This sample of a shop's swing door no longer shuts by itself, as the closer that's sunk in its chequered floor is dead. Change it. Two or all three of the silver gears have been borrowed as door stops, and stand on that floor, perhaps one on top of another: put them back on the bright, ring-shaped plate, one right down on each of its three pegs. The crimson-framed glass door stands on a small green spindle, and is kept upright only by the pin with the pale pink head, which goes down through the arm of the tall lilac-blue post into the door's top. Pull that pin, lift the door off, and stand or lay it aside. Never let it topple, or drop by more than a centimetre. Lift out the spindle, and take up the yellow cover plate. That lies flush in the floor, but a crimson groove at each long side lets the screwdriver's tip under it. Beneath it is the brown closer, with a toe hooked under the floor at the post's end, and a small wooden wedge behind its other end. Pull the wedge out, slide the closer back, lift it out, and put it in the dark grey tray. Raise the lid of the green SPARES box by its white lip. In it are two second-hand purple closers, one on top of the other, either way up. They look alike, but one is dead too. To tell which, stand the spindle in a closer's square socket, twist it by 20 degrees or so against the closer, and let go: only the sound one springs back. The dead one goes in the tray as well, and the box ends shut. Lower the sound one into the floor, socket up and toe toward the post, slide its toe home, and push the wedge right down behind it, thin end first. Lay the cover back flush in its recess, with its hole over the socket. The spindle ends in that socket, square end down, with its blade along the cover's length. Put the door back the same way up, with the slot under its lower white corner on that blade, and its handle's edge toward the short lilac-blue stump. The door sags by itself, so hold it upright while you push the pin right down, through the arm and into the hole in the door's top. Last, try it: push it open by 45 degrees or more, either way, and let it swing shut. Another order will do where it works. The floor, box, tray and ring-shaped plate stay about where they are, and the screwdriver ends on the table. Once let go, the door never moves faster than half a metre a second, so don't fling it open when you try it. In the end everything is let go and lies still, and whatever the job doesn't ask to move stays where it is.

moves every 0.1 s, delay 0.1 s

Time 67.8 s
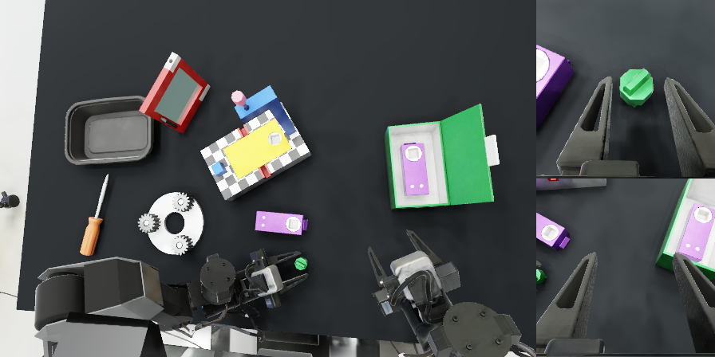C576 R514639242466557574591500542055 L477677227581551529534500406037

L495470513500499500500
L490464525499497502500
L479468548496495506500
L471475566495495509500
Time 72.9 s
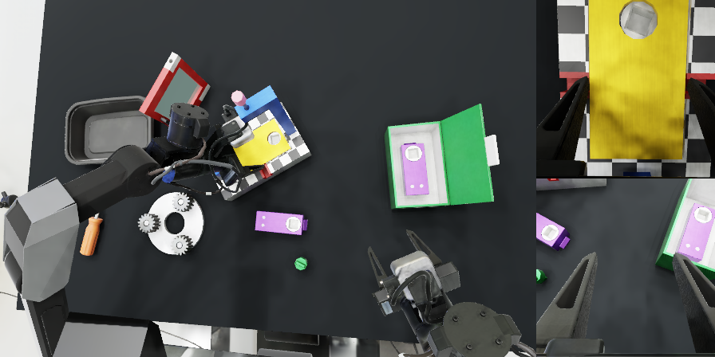C576 R514639242466557574591500542055 L452671285549583527548500412072

L483452468505498501490
L477458451508499504490
L481481435508502505490
L491497435509502503490
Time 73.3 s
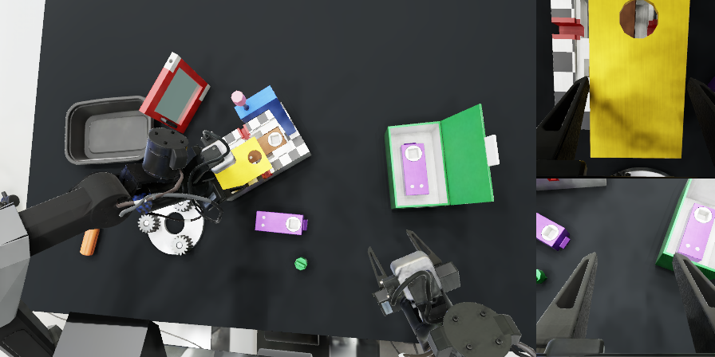C576 R514639242466557574591500542055 L444661271542585532550508414072

L493507434502502497490
L492509435496503491490
L491506445498502491490
L492506450500502492490
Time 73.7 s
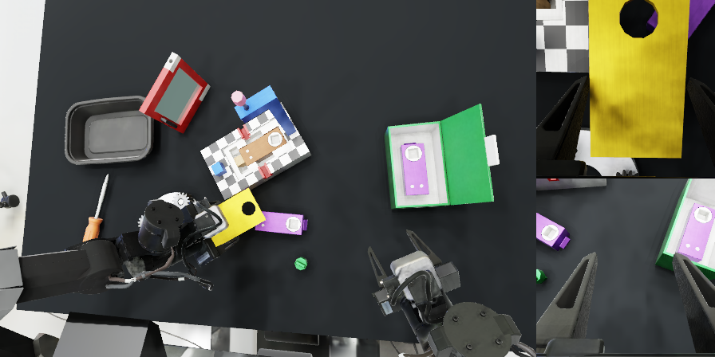C576 R514639242466557574591500542055 L440667247544584532548508413072

L494507454500501494490
L494508457500501497490
L496506462498501497490
L498506464496500496490
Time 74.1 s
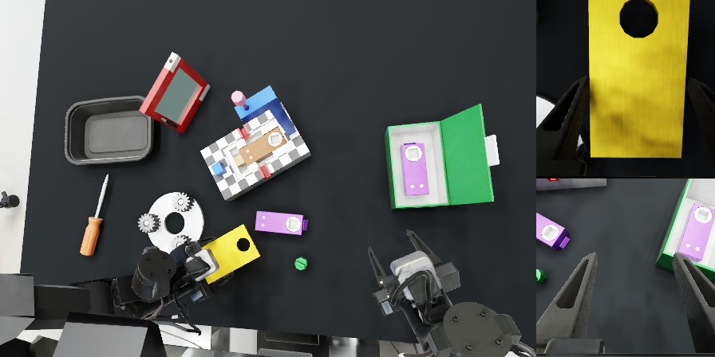C576 R514639242466557574591500542055 L437672229548582531548505413072

L499510476497500497490
L500515484
L501516493
L501515496
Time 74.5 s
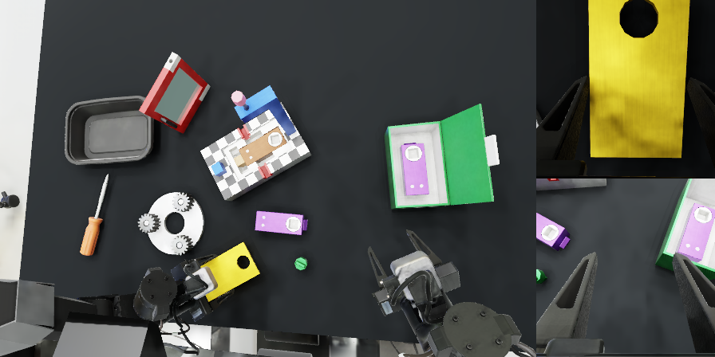C576 R514639242466557574591500542055 L436677221550582529549501413072

L501511499
L502507499
L502502500
hold
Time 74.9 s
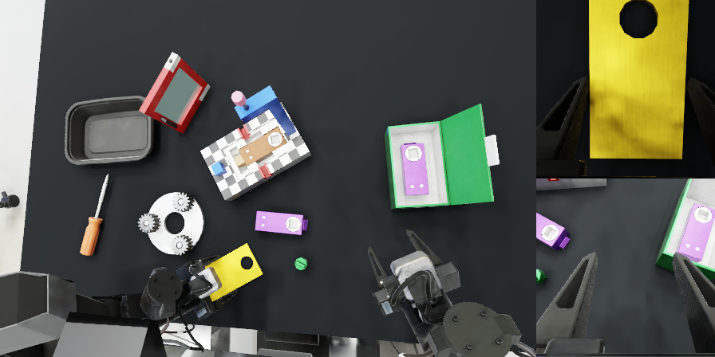C576 R514639242466557574591500542055 L437681221551581529549500413072

hold
hold
L500500499499500500514
L500500499499500500513
